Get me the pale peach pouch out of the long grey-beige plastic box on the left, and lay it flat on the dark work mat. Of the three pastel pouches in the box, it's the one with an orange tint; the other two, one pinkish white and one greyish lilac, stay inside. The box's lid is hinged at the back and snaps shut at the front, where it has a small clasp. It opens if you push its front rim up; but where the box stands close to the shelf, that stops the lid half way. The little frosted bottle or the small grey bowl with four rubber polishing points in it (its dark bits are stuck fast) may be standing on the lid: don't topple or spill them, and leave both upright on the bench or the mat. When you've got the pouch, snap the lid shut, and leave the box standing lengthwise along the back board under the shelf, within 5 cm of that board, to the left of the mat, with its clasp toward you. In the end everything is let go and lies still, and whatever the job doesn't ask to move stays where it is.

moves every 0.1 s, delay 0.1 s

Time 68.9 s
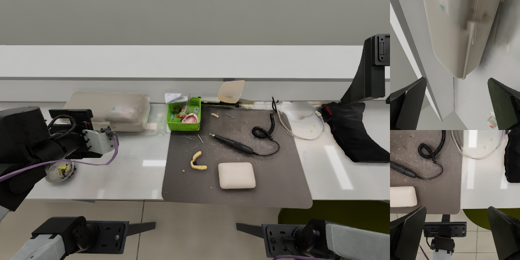C561 R587568304501587549600500499087 L411602308501560580498580440087

hold
hold
hold
hold
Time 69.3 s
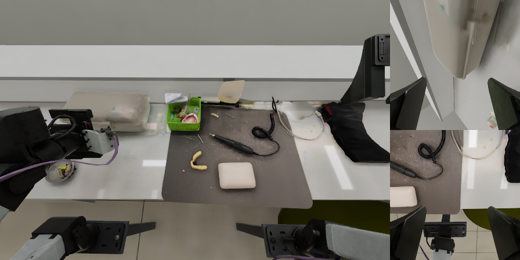C561 R587568304501587549600500499087 L411602308501560580498580440087

hold
hold
hold
hold
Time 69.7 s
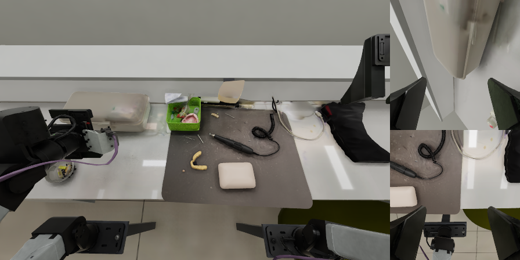C561 R587568304501587549600500499087 L411602308501560580498580440087

done
